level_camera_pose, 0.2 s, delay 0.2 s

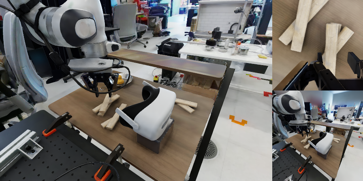R -146 331 482, -1 100 0, -100 -1 7, 47. Camera 404, -2 55 84, 100 4 0
R463583371499600500400499507047

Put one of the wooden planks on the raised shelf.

R464588367499600500400500507048
